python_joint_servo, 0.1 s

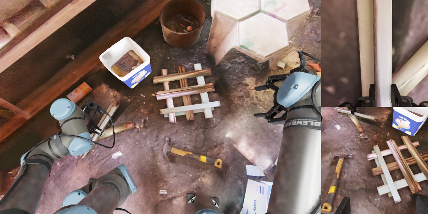R joints -107 -89 -99 -95 127 -110, 420 -332 318, 2 64 -77, 100 -4 0, 88. L joints -52 -81 -146 -48 93 58, 293 301 35, -8 -4 -100, -35 -93 6, 23. Camera 204 -85 914, 27 10 -96, 13 -99 -7
right.servo_j([-1.874, -1.555, -1.731, -1.652, 2.213, -1.922])
right.gripper.move(0.088)
left.servo_j([-0.916, -1.416, -2.554, -0.831, 1.625, 1.013])
left.gripper.move(0.023)

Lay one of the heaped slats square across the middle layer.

left.servo_j([-0.922, -1.353, -2.519, -0.926, 1.628, 1.006])
left.gripper.move(0.000)
